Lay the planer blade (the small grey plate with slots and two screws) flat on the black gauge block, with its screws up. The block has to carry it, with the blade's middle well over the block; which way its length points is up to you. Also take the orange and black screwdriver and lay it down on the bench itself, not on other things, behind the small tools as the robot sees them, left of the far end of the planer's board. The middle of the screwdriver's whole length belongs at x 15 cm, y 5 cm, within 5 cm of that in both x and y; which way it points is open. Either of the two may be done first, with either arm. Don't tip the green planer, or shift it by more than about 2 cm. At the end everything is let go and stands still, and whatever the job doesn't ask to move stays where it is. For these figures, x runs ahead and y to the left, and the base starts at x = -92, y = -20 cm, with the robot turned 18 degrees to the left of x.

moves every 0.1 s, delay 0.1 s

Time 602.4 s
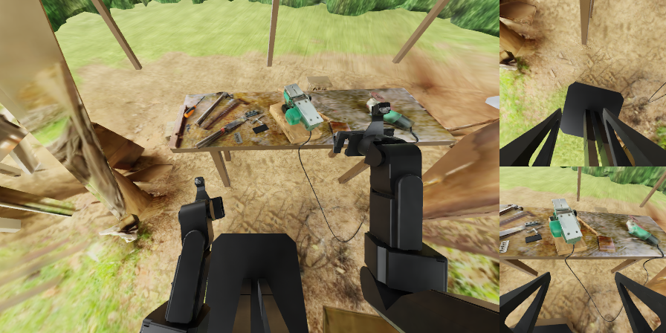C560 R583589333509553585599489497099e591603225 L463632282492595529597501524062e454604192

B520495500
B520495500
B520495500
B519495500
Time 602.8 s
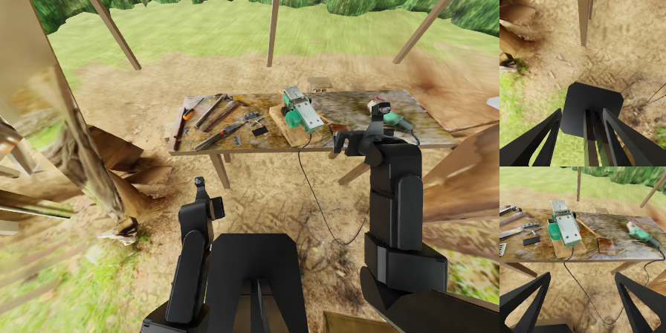C560 R583589333509553585599489497099e591603225 L463632282492595529597501524062e454604192

B519495500
B519495500
B520496500
B520496500
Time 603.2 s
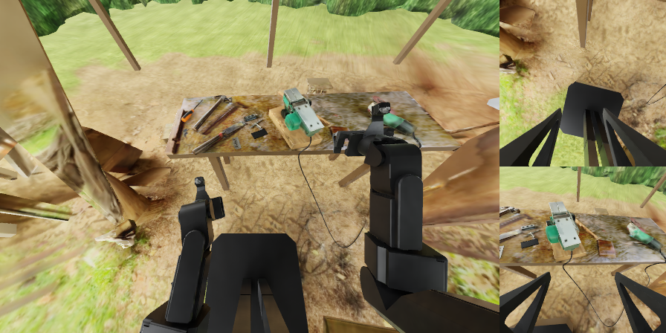C560 R583589333509553585599489497099e591603225 L463632282492595529597501524062e454604192

B520496500
B520495500
B520495500
B520495500
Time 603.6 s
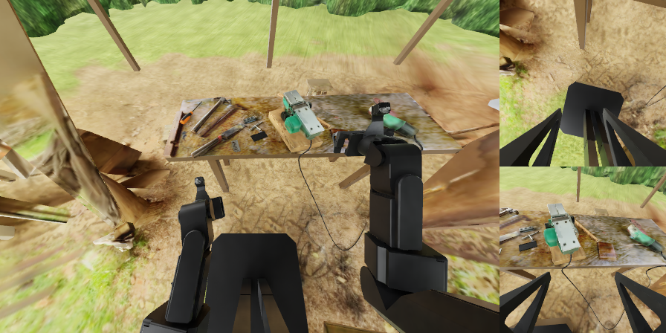C560 R583589333509553585599489497099e591603225 L463632282492595529597501524062e454604192

B520495500
B520495500
B520495500
B520495500
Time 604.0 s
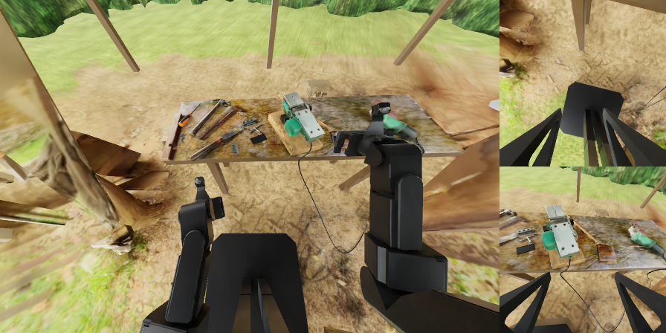C560 R583589333509553585599489497099e591603225 L463632282492595529597501524062e454604192

B519495500
B519495500
B519495500
B520495500
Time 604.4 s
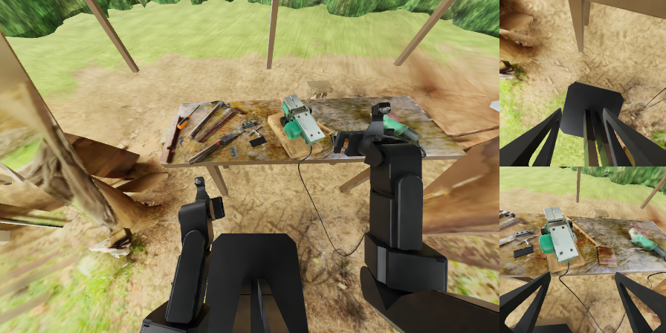C560 R583589333509553585599489497099e591603225 L463632282492595529597501524062e454604192

B520495500
B520495500
B520495500
B520495500
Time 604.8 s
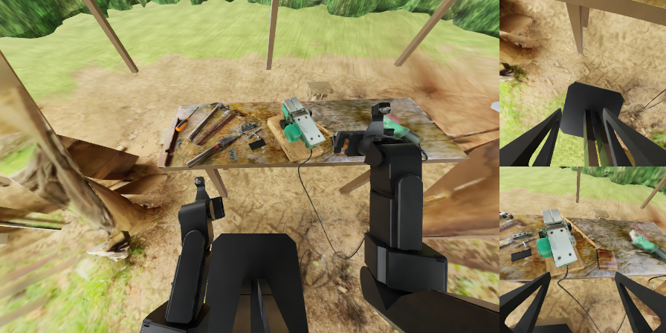C560 R583589333509553585599489497099e591603225 L463632282492595529597501524062e454604192

B520495500
B520496500
B520496500
B520496500
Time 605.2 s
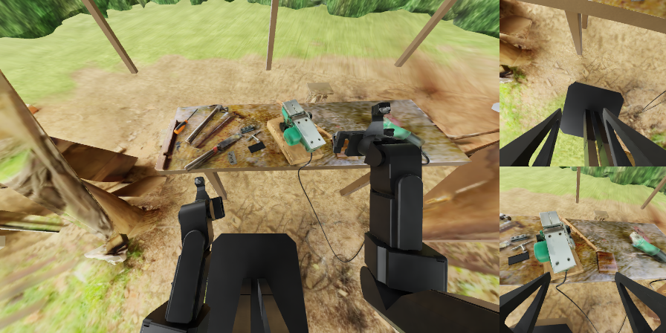C560 R583589333509553585599489497099e591603225 L463632282492595529597501524062e454604192

B519495500
B519495500
B519495500
B520495500
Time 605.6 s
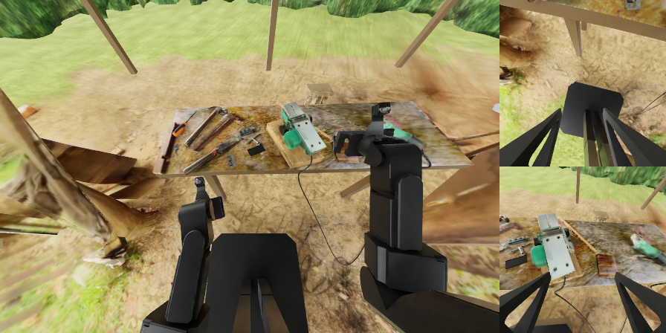C560 R583589333509553585599489497099e591603225 L463632282492595529597501524062e454604192

B520495500
B520495500
B520495500
B520495500
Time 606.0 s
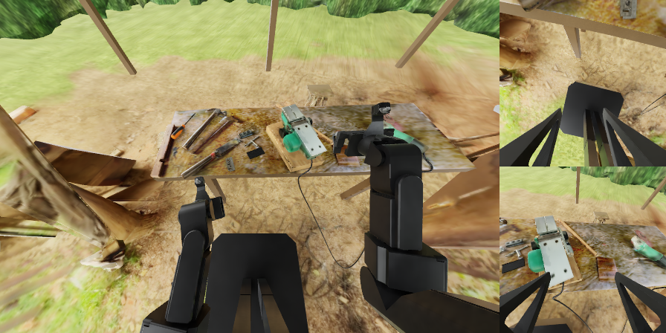C560 R583589333509553585599489497099e591603225 L463632282492595529597501524062e454604192

B520495500
B520495500
B520495500
B520495500
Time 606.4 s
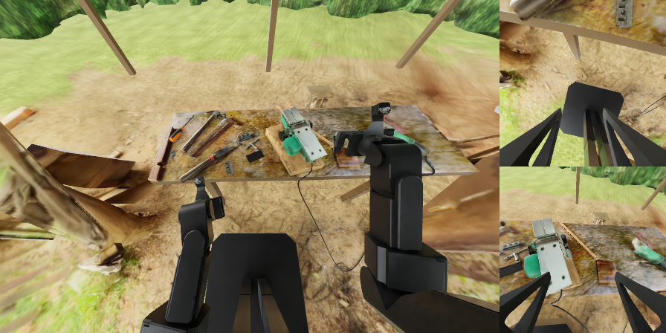C560 R583589333509553585599489497099e591603225 L463632282492595529597501524062e454604192

B519495500
B519495500
B519495500
B520495500
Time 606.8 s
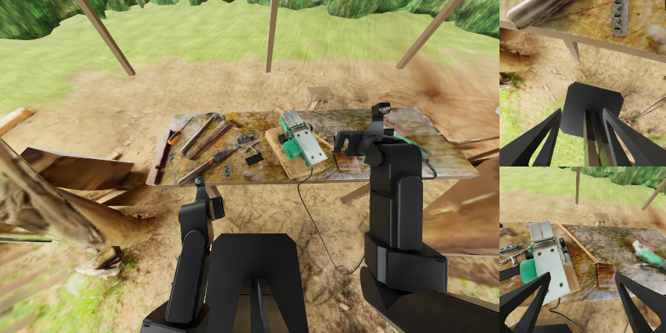C560 R583589333509553585599489497099e591603225 L463632282492595529597501524062e454604192

B520495500
B520496500
B520496500
B520496500
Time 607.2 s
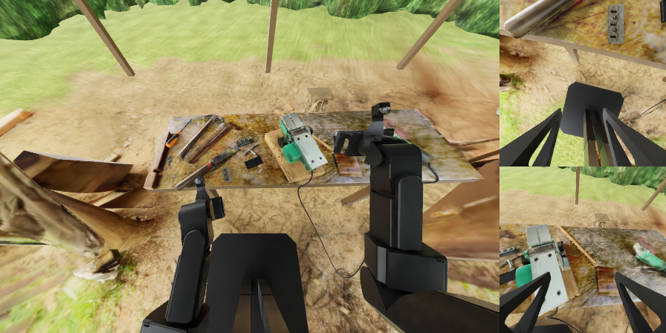C560 R583589333509553585599489497099e591603225 L463632282492595529597501524062e454604192

B520495500
B520495500
B520495500
B520495500
